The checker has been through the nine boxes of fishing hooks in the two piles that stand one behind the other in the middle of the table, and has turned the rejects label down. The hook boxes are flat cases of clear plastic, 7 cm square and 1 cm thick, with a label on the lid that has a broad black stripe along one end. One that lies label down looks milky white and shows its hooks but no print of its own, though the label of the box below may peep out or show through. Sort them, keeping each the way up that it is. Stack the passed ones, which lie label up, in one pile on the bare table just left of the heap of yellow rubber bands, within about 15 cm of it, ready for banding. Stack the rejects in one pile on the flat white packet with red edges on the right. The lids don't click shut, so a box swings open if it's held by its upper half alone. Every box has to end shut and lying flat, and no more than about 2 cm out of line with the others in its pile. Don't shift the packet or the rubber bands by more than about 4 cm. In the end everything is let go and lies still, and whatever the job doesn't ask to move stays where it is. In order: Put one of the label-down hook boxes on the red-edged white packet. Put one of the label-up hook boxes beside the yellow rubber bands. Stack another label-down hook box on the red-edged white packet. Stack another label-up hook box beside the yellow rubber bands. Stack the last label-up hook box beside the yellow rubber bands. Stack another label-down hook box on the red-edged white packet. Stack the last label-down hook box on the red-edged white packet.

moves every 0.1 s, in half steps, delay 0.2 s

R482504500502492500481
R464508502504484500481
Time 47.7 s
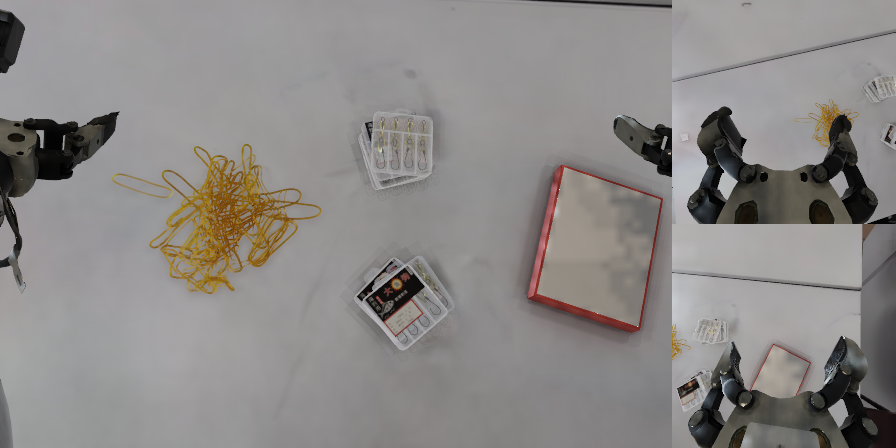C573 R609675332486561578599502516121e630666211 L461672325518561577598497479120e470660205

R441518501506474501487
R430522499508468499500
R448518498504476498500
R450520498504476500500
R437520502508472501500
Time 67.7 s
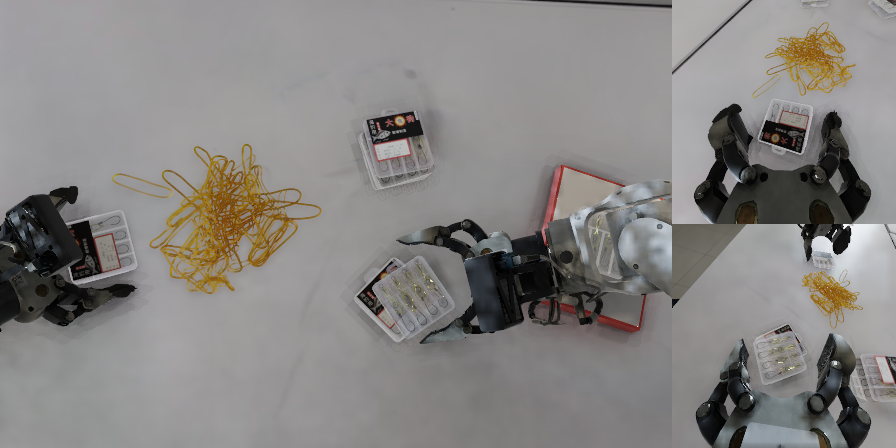C573 R547709290411542483475485596100e654645251 L472715305571542557556516419102e428621227

R500516500e496492518 L502456504
R500512502 L502474502
R498508502 L502488504
R498504502502500500492 L500496502
R500502500502500500492 L500496504
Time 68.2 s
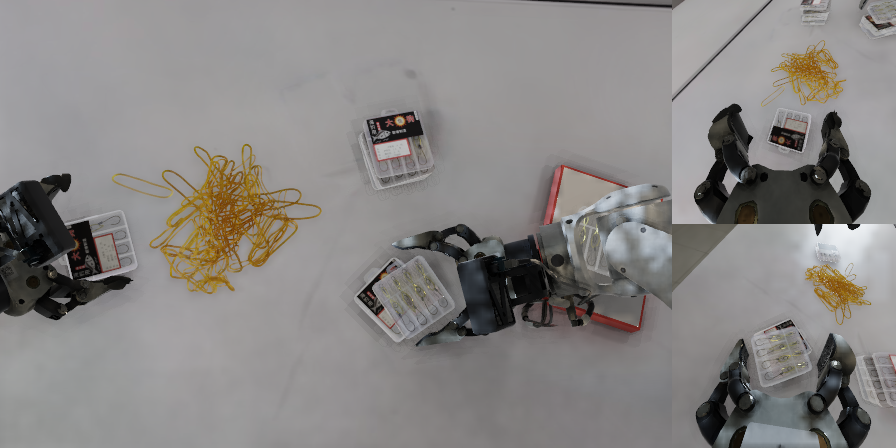C573 R547713290411542483475485596100e652645253 L471707305571542557556516419102e425615224

R500500500500500500494 L500496504
L500498504
hold
hold
hold
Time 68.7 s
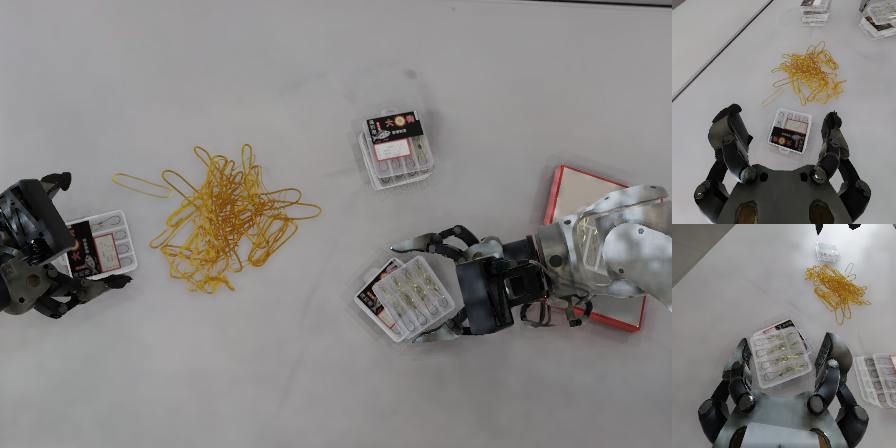C573 R547713290411542483475484595093e652645253 L471707306571542557556516419102e425615224

R500500500500500500466
R500500500500500500466
R500500500500500500473
R500500500500500500473
R500500500500500500473
R500492500
R500482500
R502478502
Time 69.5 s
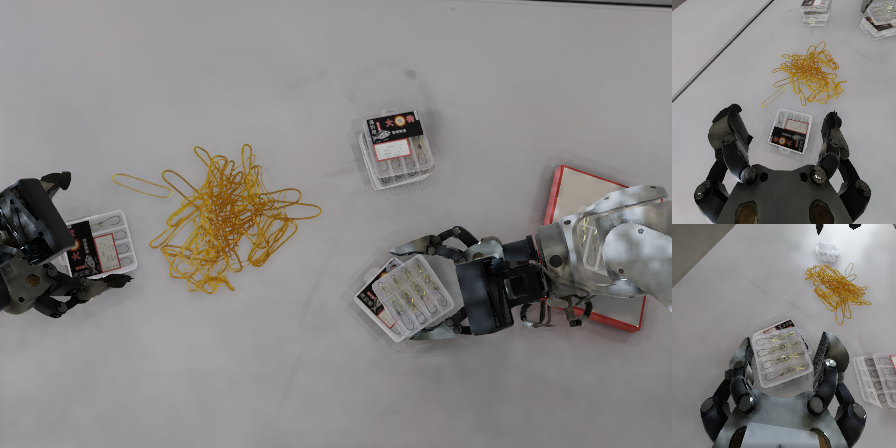C573 R547713290411542483474485595087e652644253 L471707306571542557556516419102e425615224

R502478504e511482509
R502482504e511482511
R502484502
R502486500
R500484500
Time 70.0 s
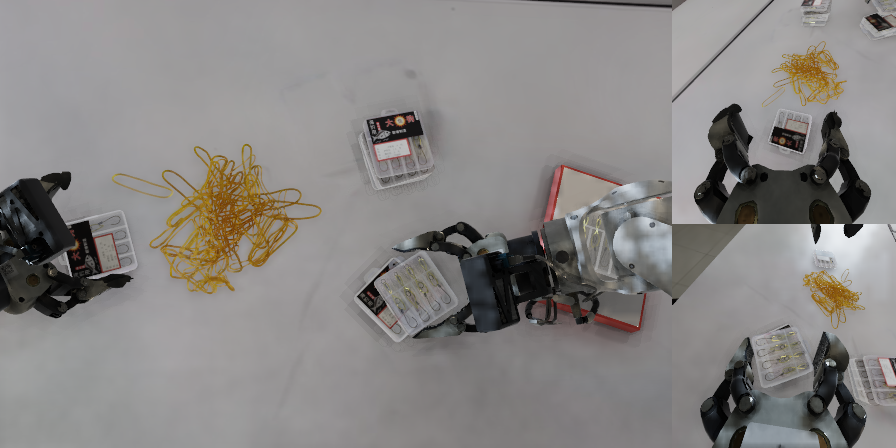C573 R547708290411542483475485595087e654642254 L471707306571542557556516419102e425615225

R502490502
R502492504
R502496502
hold
hold
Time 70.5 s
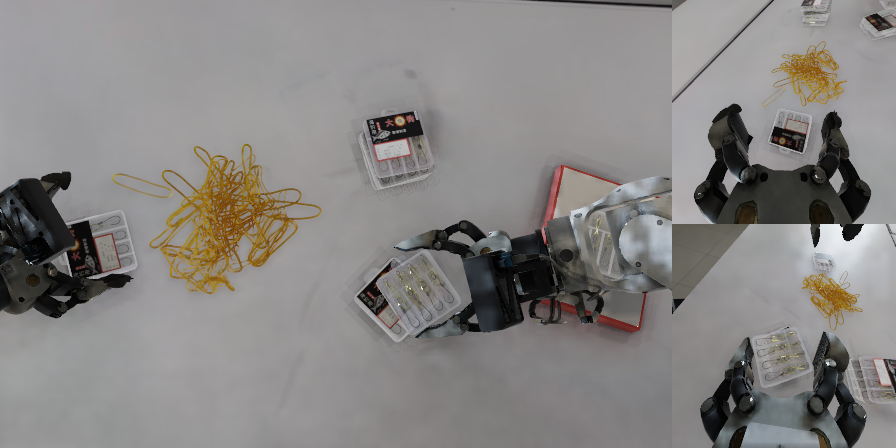C573 R547706289411542483474485595087e655641254 L471707306571542557556516419102e425615225

hold
hold
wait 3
R519498508500508500490 L523496509
R538494515500516500490 L546492518
R554494519500522500490 L568484524
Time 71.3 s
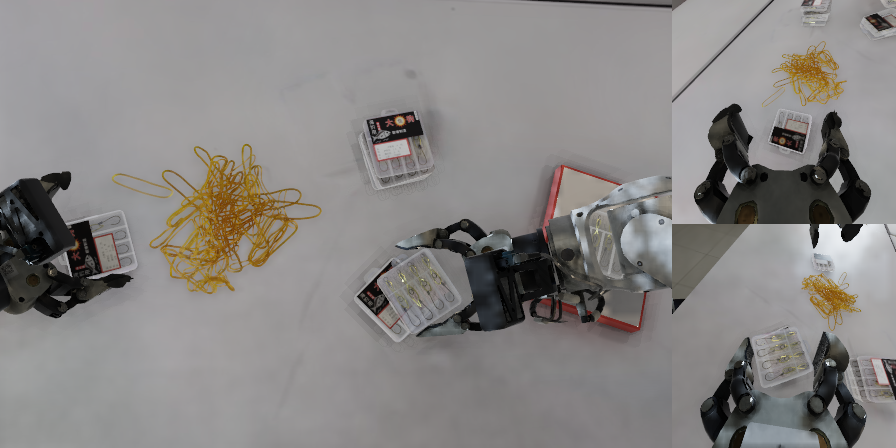C573 R548705290410542485476484596087e657640253 L472707306570543557557516419102e425615225

R556494517500524500490 L572484525
R558494517498526498490 L574484525
R556494517498526500490 L574484525
R556496517500524500490 L573484527
R559498515500524500490 L573486527
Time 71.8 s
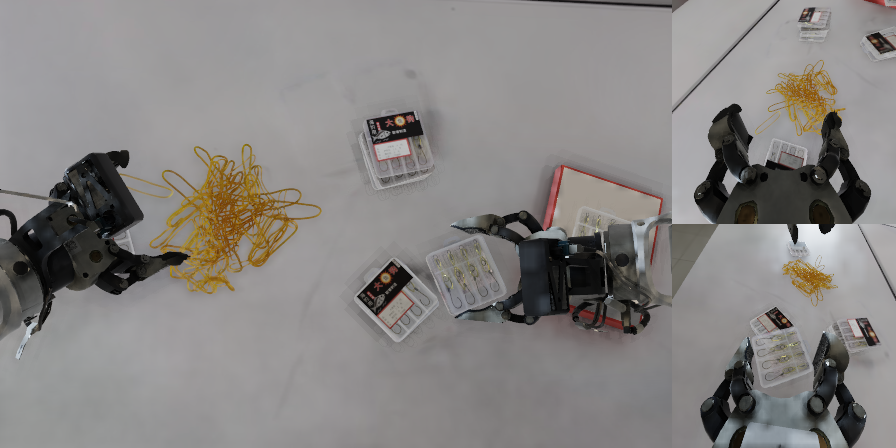C573 R562703296409542505498485599087e666635245 L488705313570542557557516419102e427617228

R537498509500514500490 L550490518
R537500509498514500490 L550490516
R546498516500522500490 L558492523
R560500519500526498490 L575488525e520532515
R537502507498514500490 L548490516e515524506
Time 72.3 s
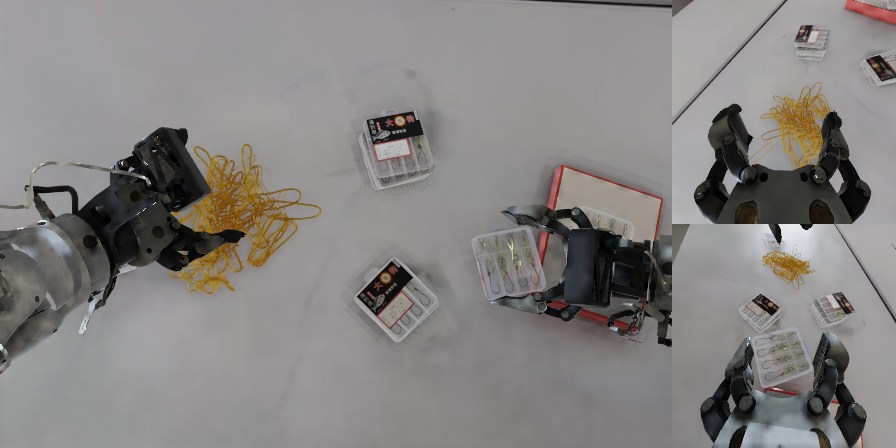C573 R574702301412542521516484597087e672631239 L503703318570542557557516419102e430621232

R537502509500514500490 L549494514
R548502516500522500490 L558500519
R560504517498526500490 L575492525
R535504508498514500490 L546492518
R539504511500516500490 L544494517
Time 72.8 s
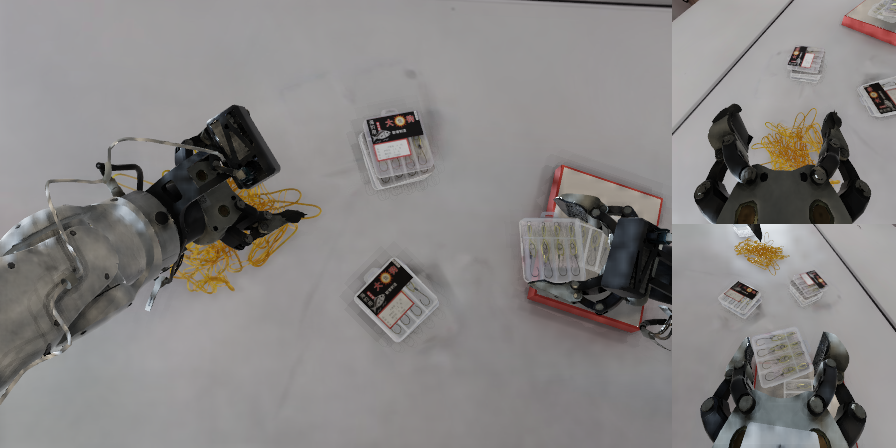C573 R586702305417542537534485593087e677626234 L518702324570542557556516419102e435627236

R552504518500524500490 L555498525
R560508517500524498490 L569494527
R557510515500524500490 L567496526
R558512517500524500490 L565498528500502500500
R539512509498514500490 L542496517e527524511
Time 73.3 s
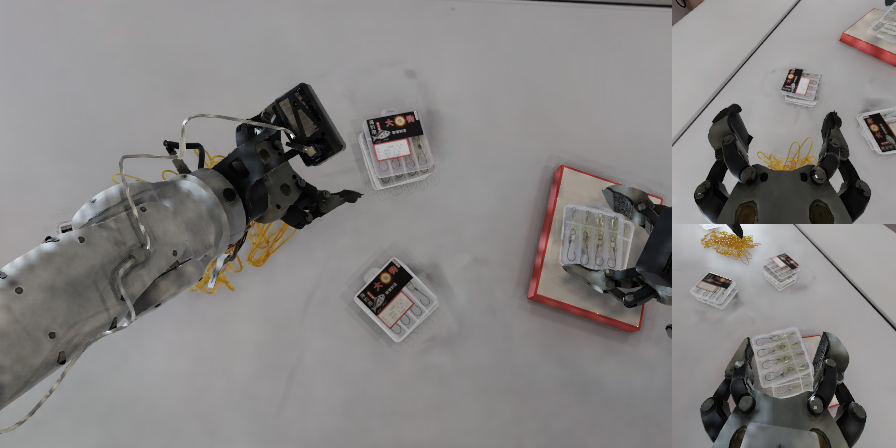C573 R598703310425541552551484585087e679622231 L531701329570542557556516419102e441632242

R518520502498506500490 L533498514e524522505
R508530501 L537506515
R502532498 L545504514
R498528496e491524495 L537502515
R497522496500500500515e493520493 L529502514
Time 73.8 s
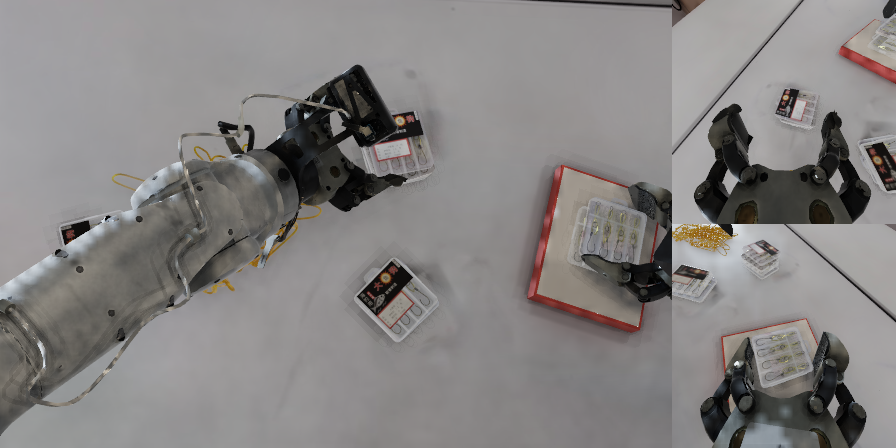C573 R604707312430542557557485581087e679623230 L543701334571542556555515418102e449637246

R500518498500502500515 L527502511
R500510498500500500513 L519504508
R498504498 L515504506
L514506504
L514504504
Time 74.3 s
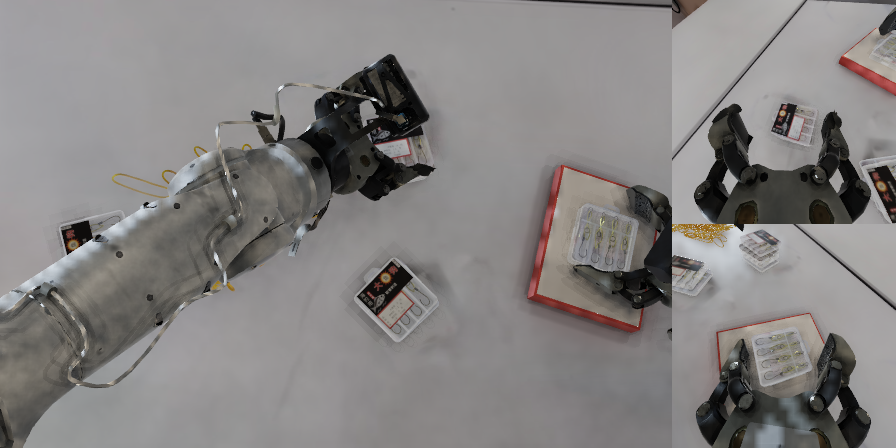C573 R604710311430542557557485581100e677626229 L549701336571542557556516418102e454639249

L512506503
L511508505
L510510503
L510508503
L506504501
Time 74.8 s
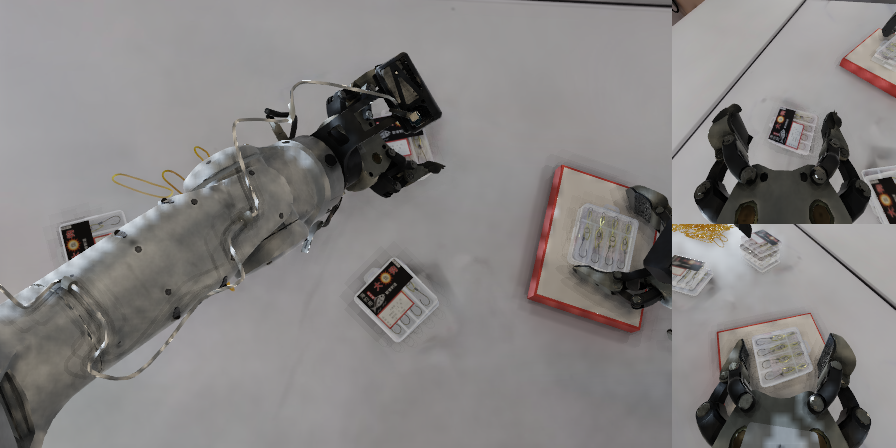C573 R604710311429542557557485581101e677626229 L552703338571542557556516418102e457640251

hold
hold
hold
R500490500 L498514496
R500480500 L497528492500504500500
R502464502 L497534492
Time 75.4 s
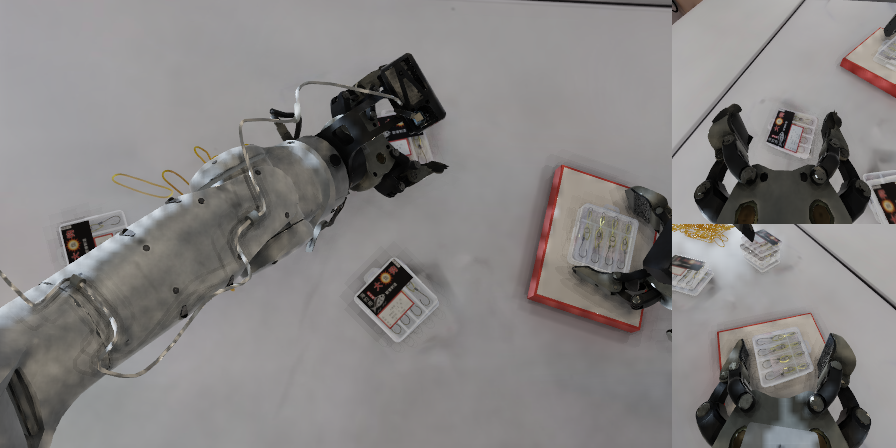C573 R604710311429542557556485581101e678625229 L552703338571541557556516418102e458641251

R503452504 L497530494
R503450504 L500520496
R502454504 L500518496
R502472504 L500510496
R501486506 L500506496500500500492
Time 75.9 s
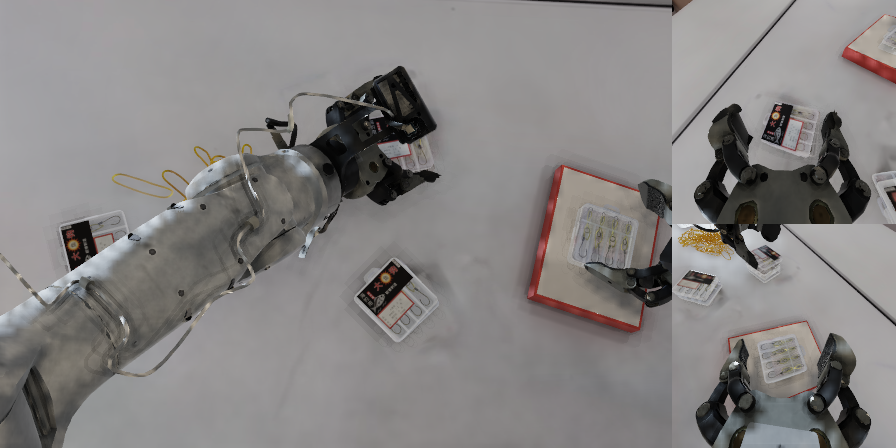C573 R604701310429542557556485581101e680620228 L552709337572542556554516418102e460642251

R503496504 L500504496500500500492
R502496504 L500504496500500500494
R502496504 L500504496
R502496504
R502496504
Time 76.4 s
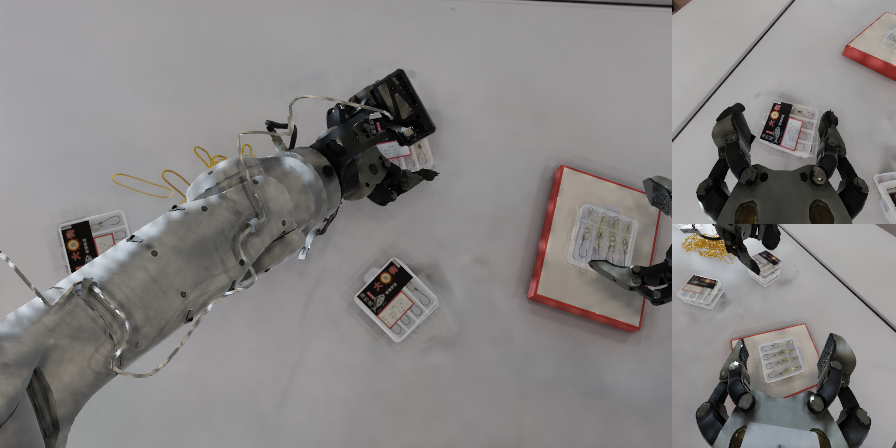C573 R604700311429542557556485581101e681618227 L552710337572542556554516418094e460642251

hold
L500500500500500500466
L500500500500500500466
L500500500500500500478
L500500500500500500478
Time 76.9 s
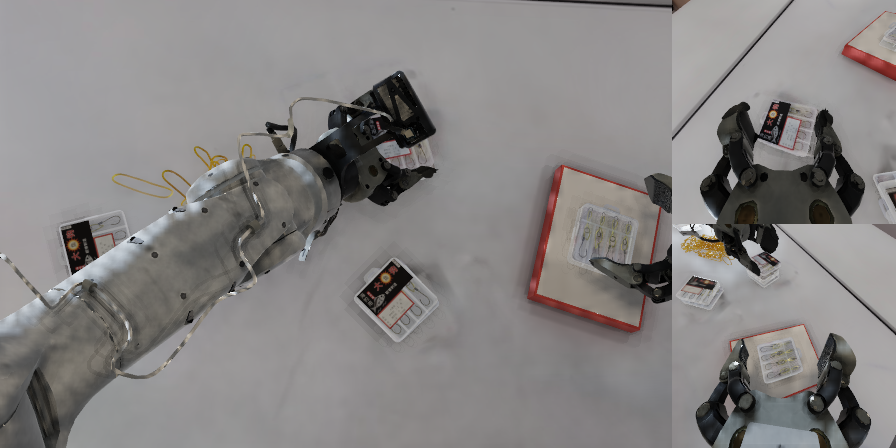C573 R604699311429542557556485581101e681618228 L552710337572542556554516418084e460642251

L500500500500500500478
L500490500
L500482500
L500476502
L500476504
L500478504
L500480504
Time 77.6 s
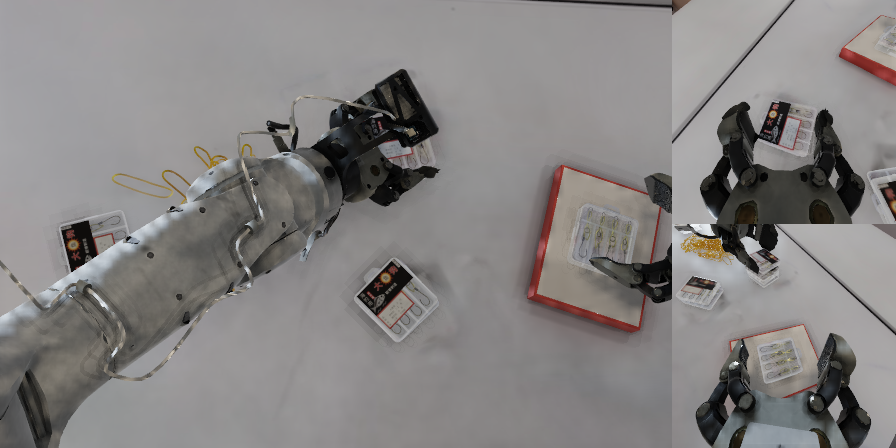C573 R604699311429542557556485581101e681618228 L552707336572542555554516417084e459642251

L500478504
L500478504
L500484504
L500490504
L500494504
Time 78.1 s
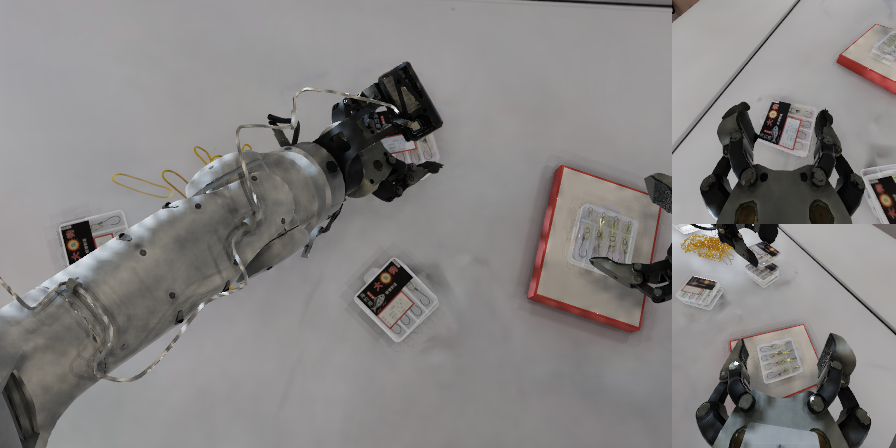C573 R604699311429542557556485581101e681618228 L552704336572542555554516417084e457641251

L500496504
L500496504
L500496504
L500496504
hold
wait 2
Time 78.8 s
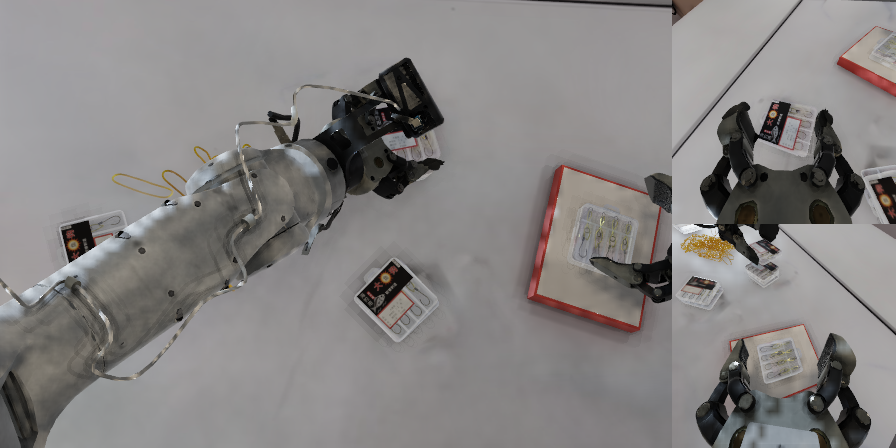C573 R604699311429542557556485581101e681618228 L552703337572542556554516418083e456640250

hold
L475500491
L452498480
L433500474
L433500470
L431500469
L456502479
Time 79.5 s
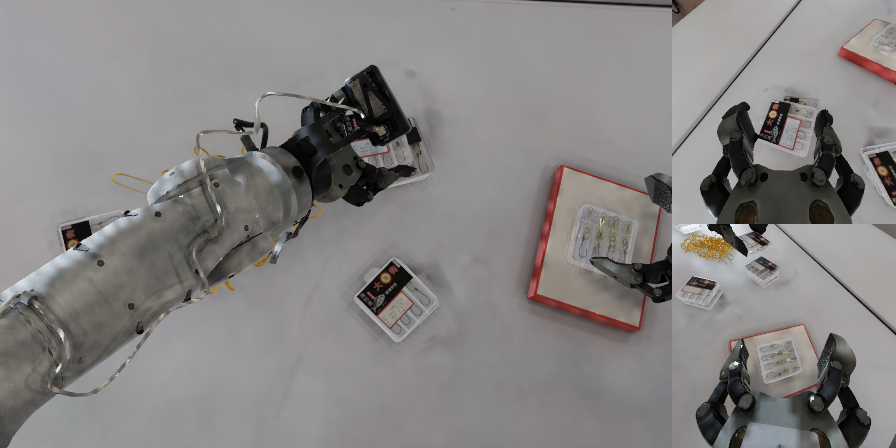C573 R604699311429542557556485581101e681618228 L541702333572542556554516418083e449637246

L456502479
L447500473500498498490
L429506471e463484457
L454504478
L454504478
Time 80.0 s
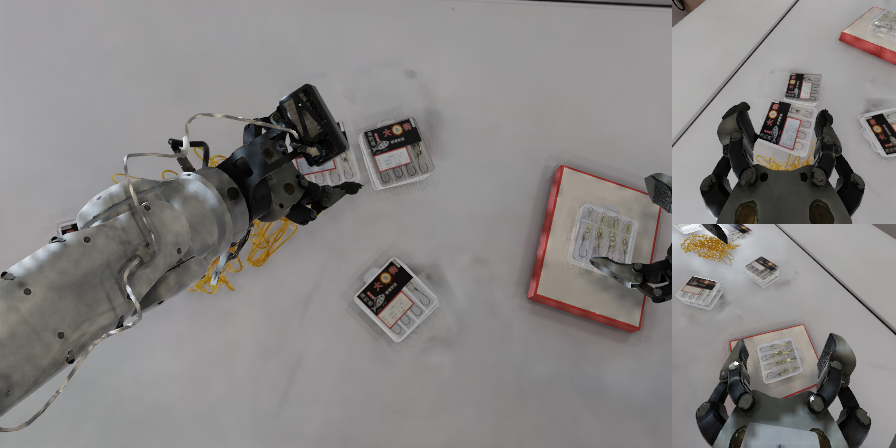C573 R604699311429542557556485581101e681618228 L526702327571541557555517418083e440632239

L443502475
L427508471
L452506478
L454506478
L445506473
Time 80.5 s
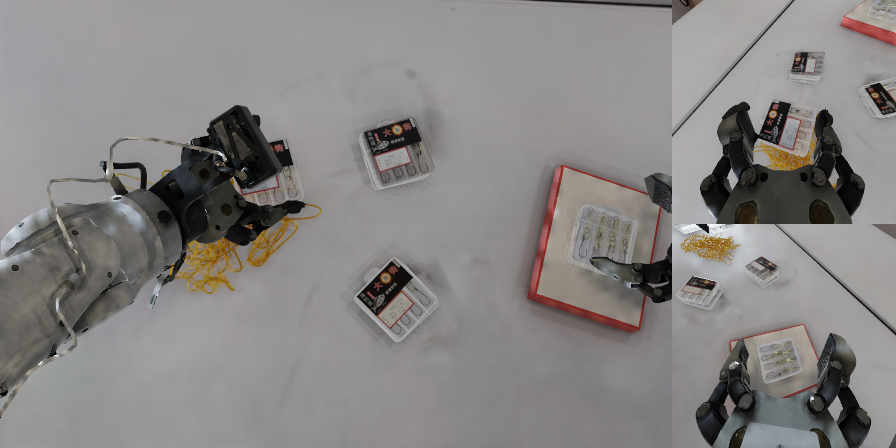C573 R604699311429542557556485581101e681618228 L513703322571542557556516419083e434628233

L427510469
L448510478
L450512478498498502490e489492474
L443512473e487490472
L425514471
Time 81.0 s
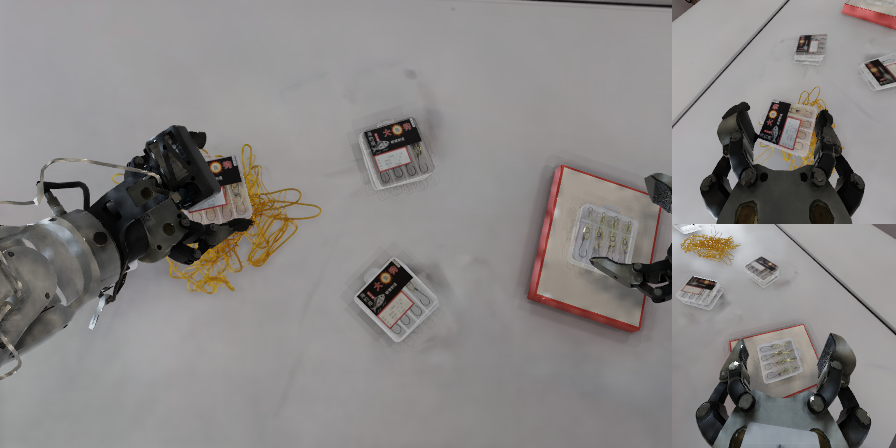C573 R604699311429542557556485581101e681618228 L501703317572541557555516418083e430623228

L446512479
L448512480
L443512473
L425518469
L450514478
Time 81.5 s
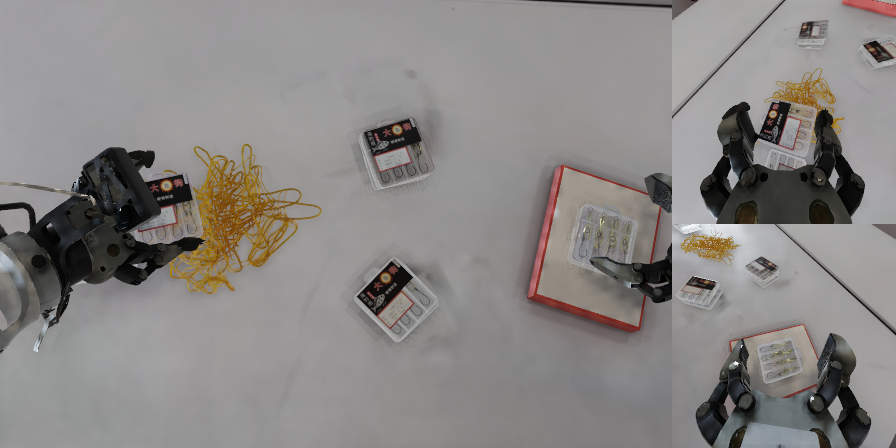C573 R604699311429542557556485581101e681618228 L486705312571541557556516419083e427621224

L458514481498498502490
L460512479
L454516478
L472512484
L485518490
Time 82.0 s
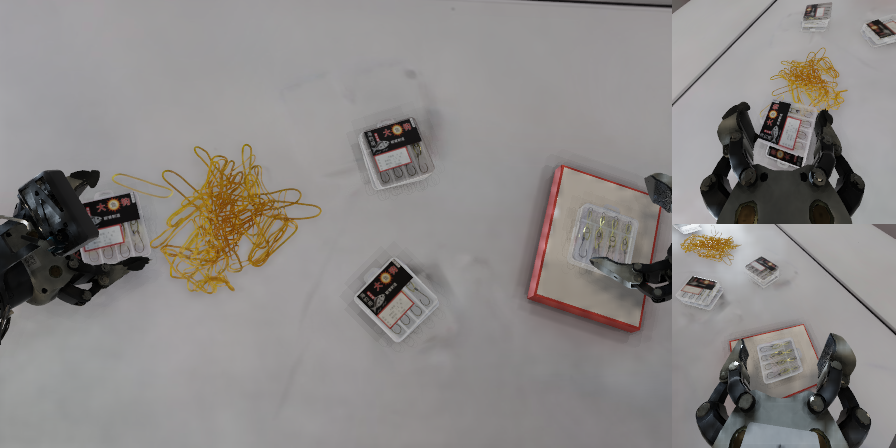C573 R604699311429542557556485581101e681618228 L474707307571541558557516419083e426619222

L493524493
L495526493
L497518494
L497516494
L499518494
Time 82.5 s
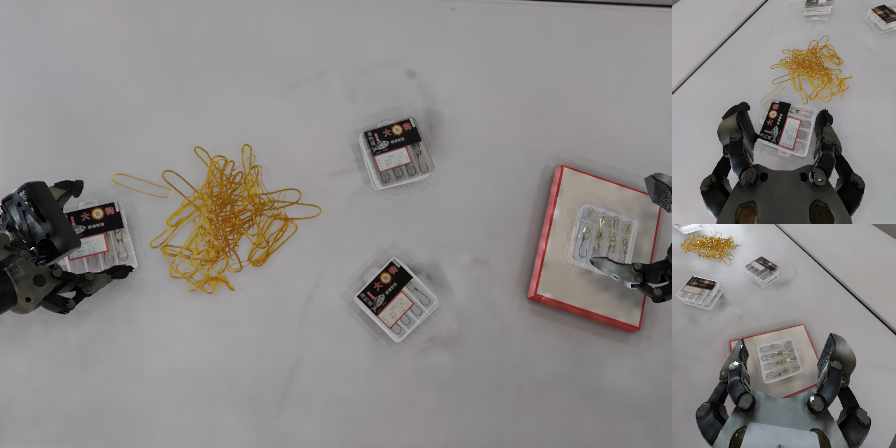C573 R604699311429542557556485581101e681618228 L472711306570542558557516419083e427621222

L501518494
L500516496500500500520
L500514496500500500520
L501512494498500500516
L501508494
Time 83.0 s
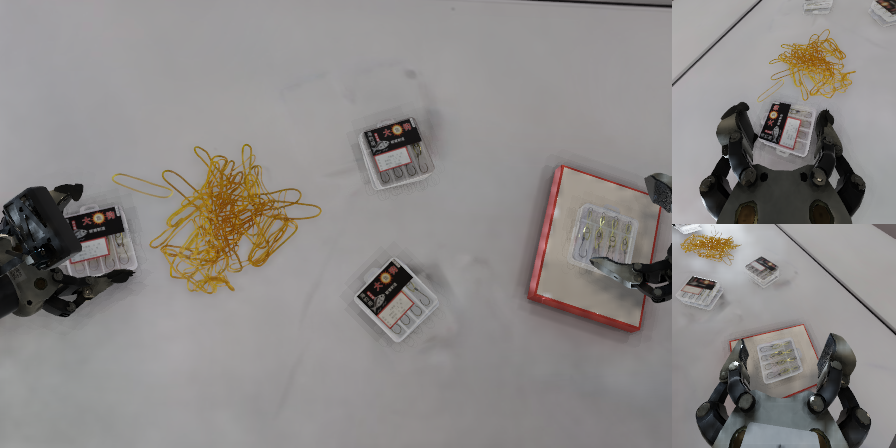C573 R604699311429542557556485581101e681618228 L472714307570541558557517419099e428623223

L498504496
L498504496
L500504496
L500502496
hold
hold
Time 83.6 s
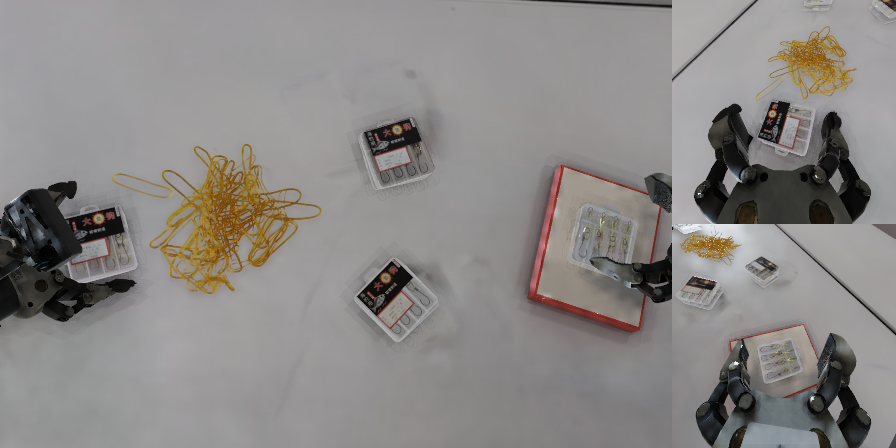C573 R604699311429542557556485581101e681618228 L472715306570542558557516419101e428623223

hold
L500482500
L500464500
L525458511
L552462520502498500500
L560464523
L562474524
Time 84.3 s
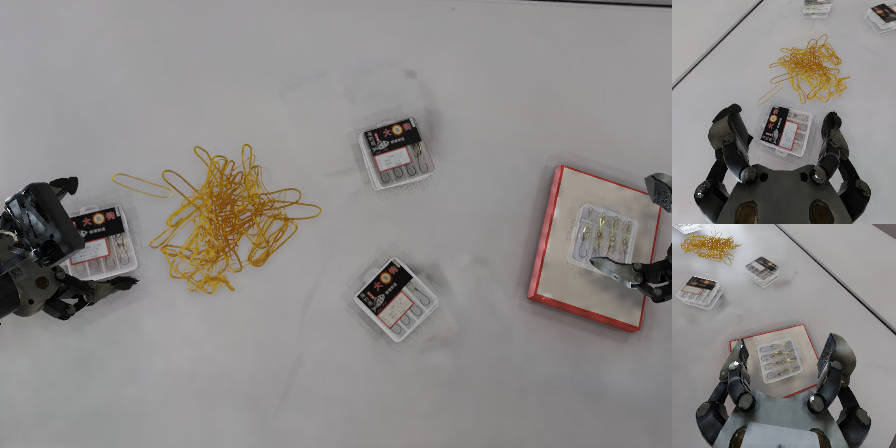C573 R604699311429542557557485581101e681618228 L476709307570542558557516420101e427620222

L565484528500498500500
L573484529
L554486523
L552486522502498498500
L559490527
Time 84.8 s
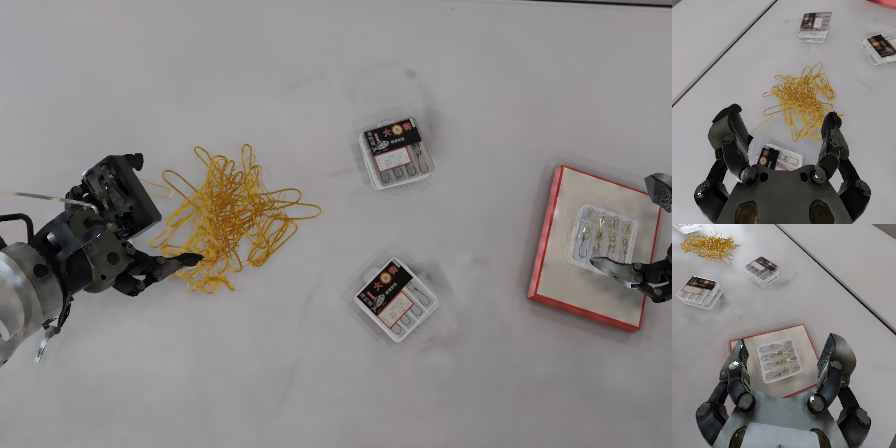C573 R604699311429542557557485581101e681618228 L491706312569542558558515420101e428622224

L575486529
L554488523e516526504
L552488522502498498500e518528504
L560494523
L575492525500498498500
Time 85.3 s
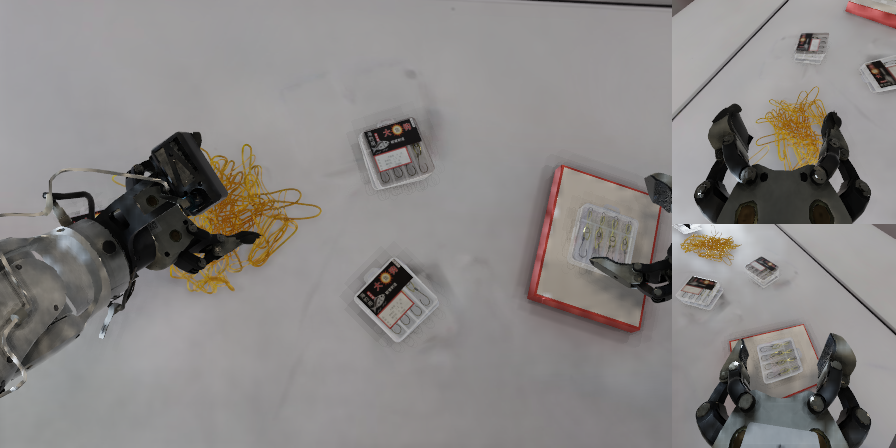C573 R604699311429542557557485581101e681618228 L504704318568542560560516421101e431627227

L552490522
L552490522
L559494527502496500500
L573492529
L550494518
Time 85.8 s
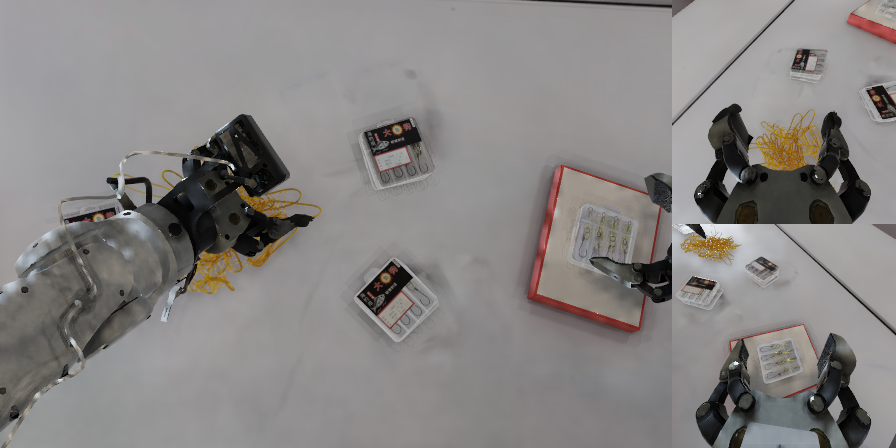C573 R604699311429542557557485581101e681618228 L519704323567542562561516423101e437633231

L548496520
L555500527500498502500
L558496523
L550496522500498500500e537528513
L549502524e541530513
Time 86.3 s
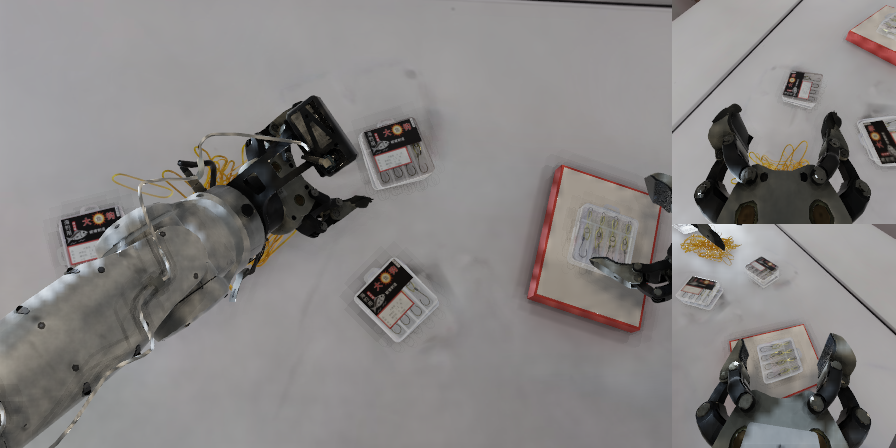C573 R604699311429542557557485581101e681618228 L534703328567542562562516423101e445640236

L550502520
L540502517500498500500
L530502518
L531500514
L523502513
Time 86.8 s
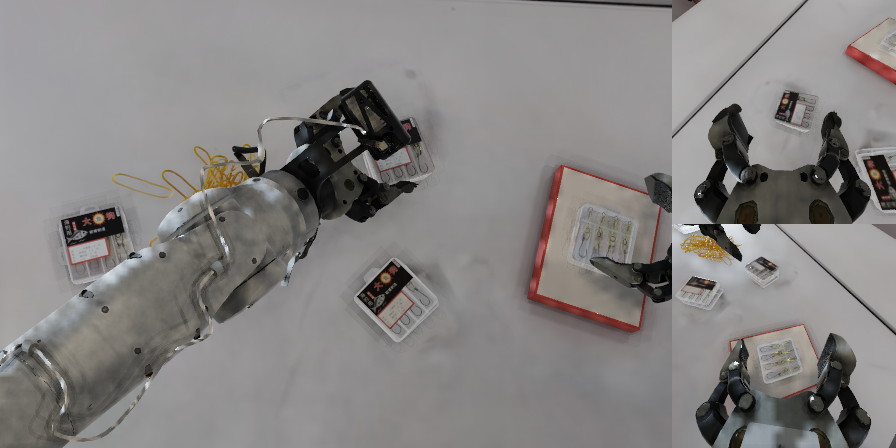C573 R604699311429542557557485581101e681618228 L545704332566542563563516424101e453645239

L519502510502498500500
L515502510
L513502508
L511504507
L509506507
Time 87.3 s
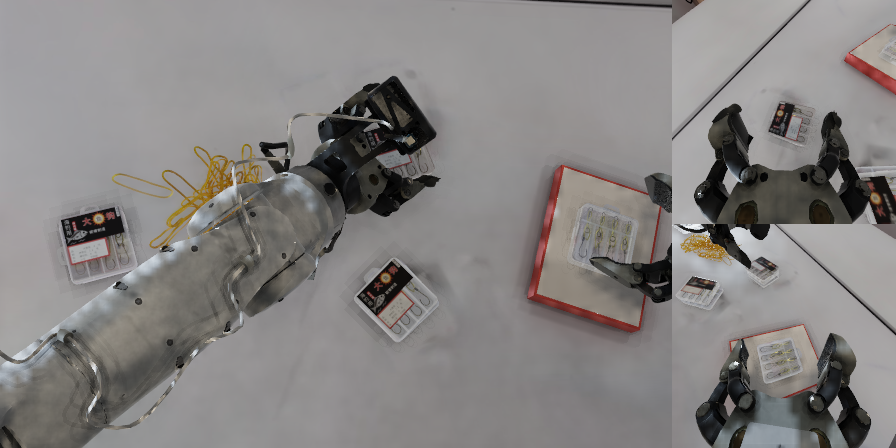C573 R604699311429542557557485581101e681618228 L550704334565542563563516424101e457647242

L511506507
L511504507
L505502507
L500500504
L500498504
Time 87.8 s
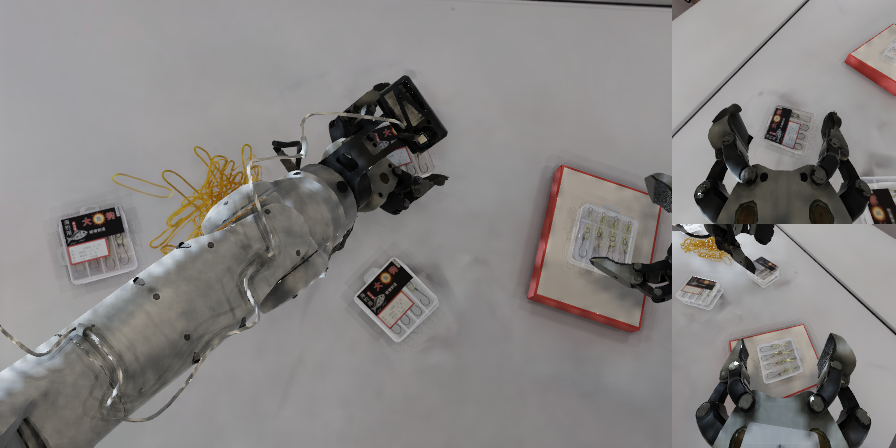C573 R604699311429542557557485581101e681618228 L552706335565542563563516424101e460648243

hold
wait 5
L498514500
L498528500500502500500
L498532498
L500526498
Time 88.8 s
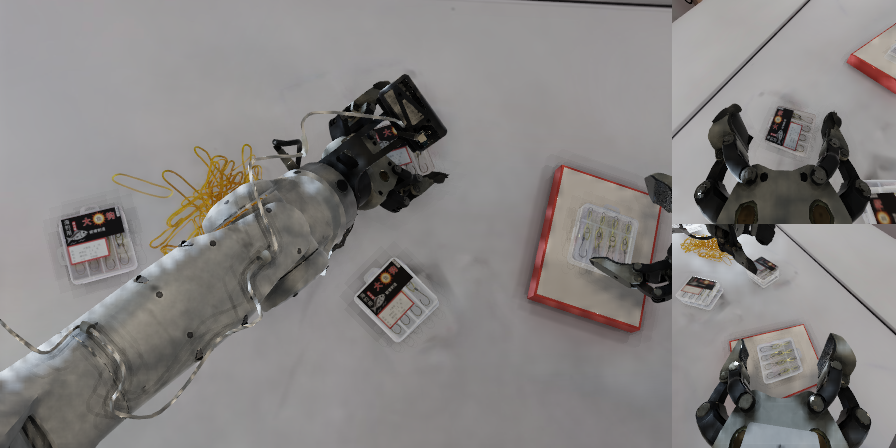C573 R604699311429542557557485581101e681618228 L552708336565541563563517424101e461648243

L500518498
L500514498
L500510498498500500492
L502504496498500500492
L502502496500500500494
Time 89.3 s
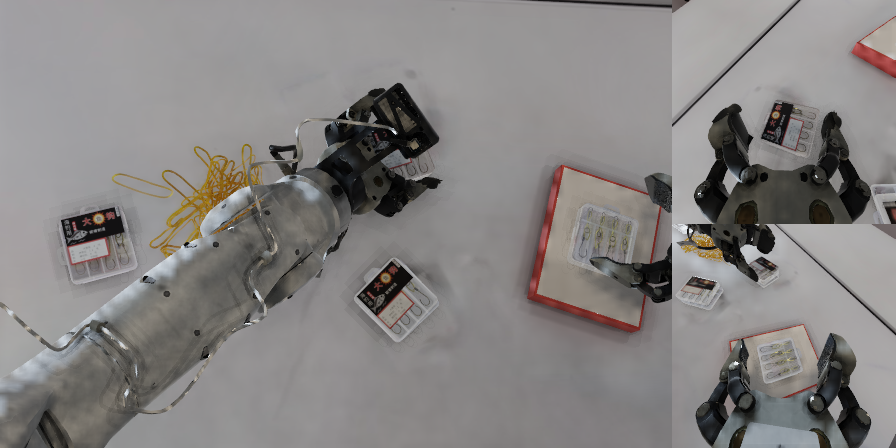C573 R604699311429542557557485581101e681618228 L552712336565542563563517424099e463649244

hold
hold
hold
hold
L500500498500502498467
L500500500500502498467
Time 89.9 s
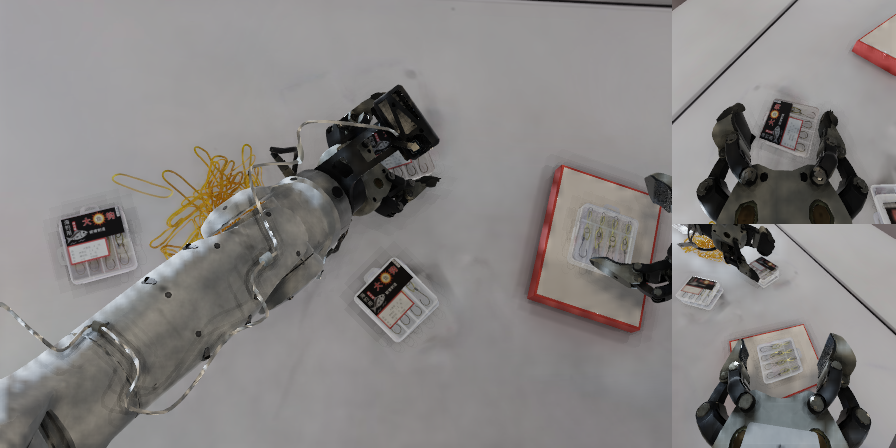C573 R604699311429542557557485581101e681618228 L552713336565542563563517424094e463649244

L498502502498500500478
L498502502498498502478
L498502502500500502478
L498492500
L498484500
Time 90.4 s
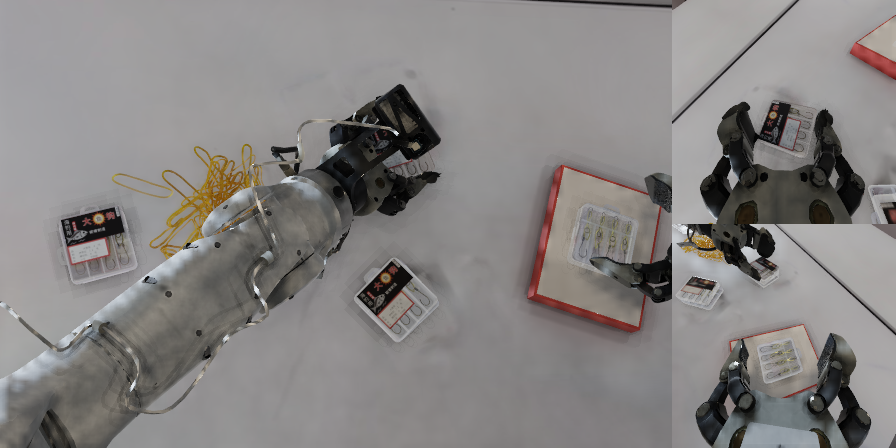C573 R604699311429542557557485581101e681618228 L552712336566542563563516424083e462649243

L500466500
L504450502
L503460504
L503480504
L500494502
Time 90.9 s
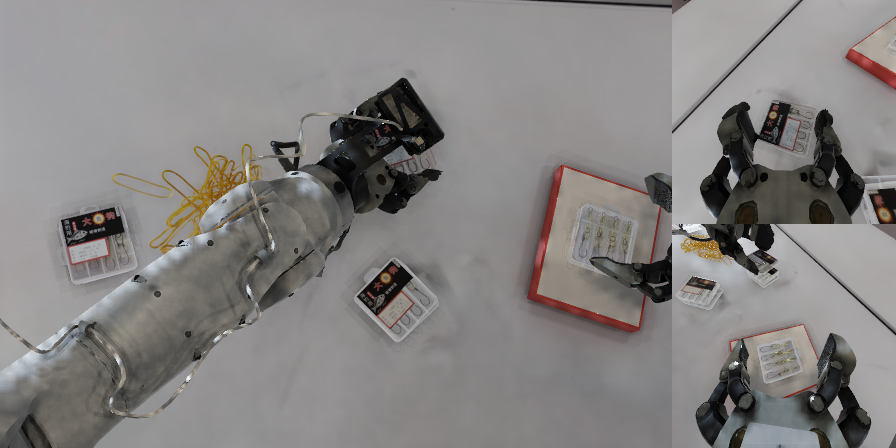C573 R604699311429542557557485581101e681618228 L552706335566542562562516423083e460648243

L500494502
L502494502
L502494502
L502496502
L502496502
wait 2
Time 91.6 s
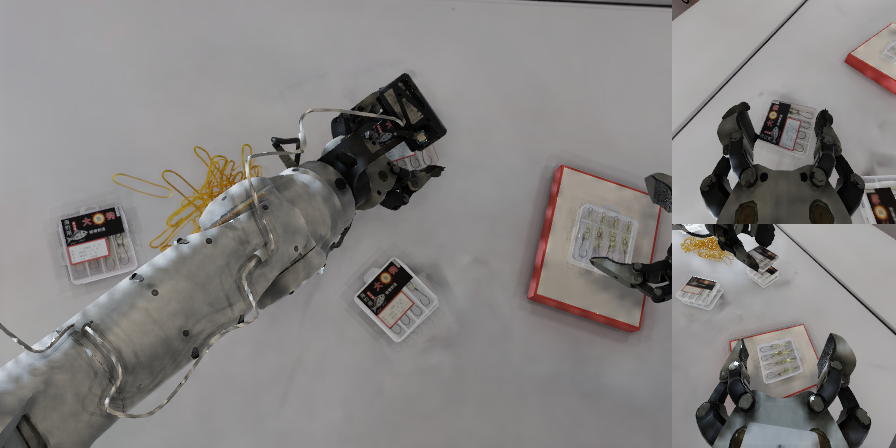C573 R604699311429542557557485581101e681618228 L552706335566542562562516423083e459647243

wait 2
L477498491
L452494482
L432498476
L431498471500502500490
L429496471
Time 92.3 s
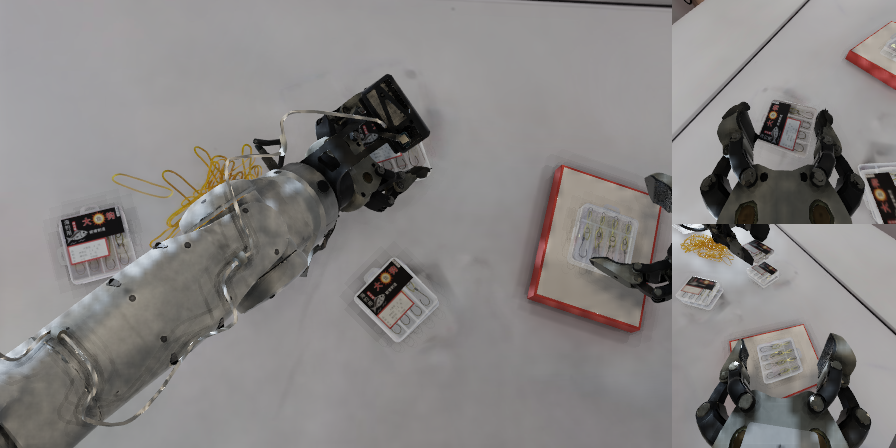C573 R604699311429542557557485581101e681618228 L544704333566542563562516424083e454645240

L454500482
L456500481
L445498473498504498490
L425502471
L448502482e475486471
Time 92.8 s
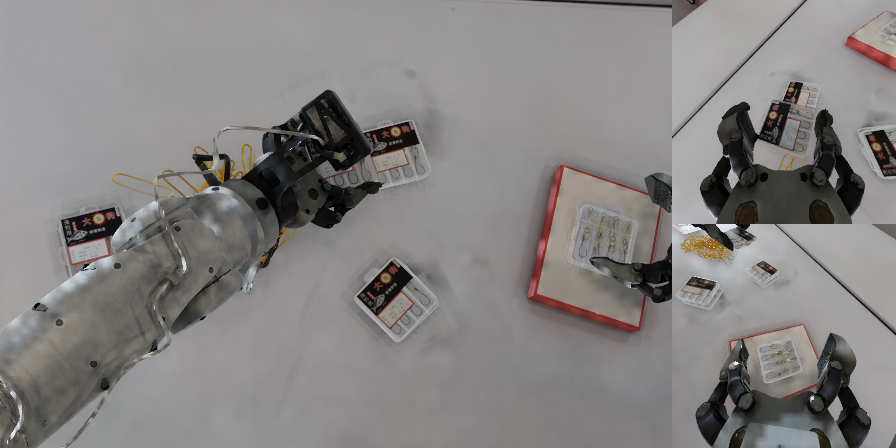C573 R604699311429542557557485581101e681618228 L530703327568541561561516422083e444640234

L452502480e477488471
L443500475
L425504471500502502490
L450502478
L450504480
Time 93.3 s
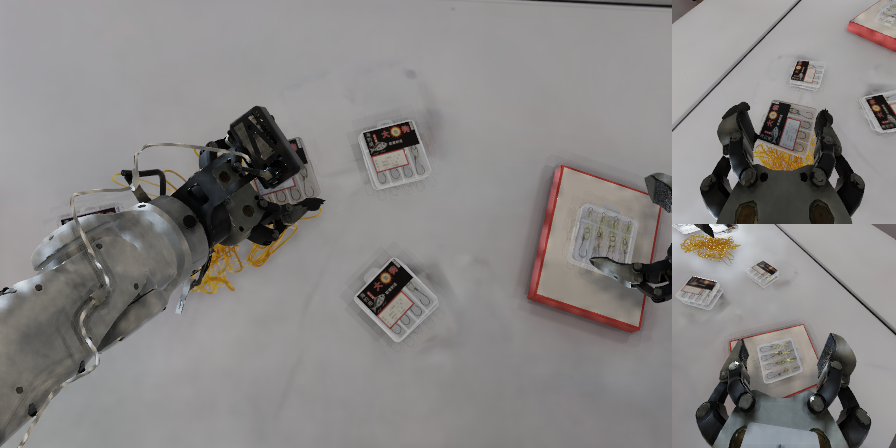C573 R604699311429542557557485581101e681618228 L516703322568541561560516422083e436634227

L443502475
L425506471
L448506480
L448508480498502502490
L440506477
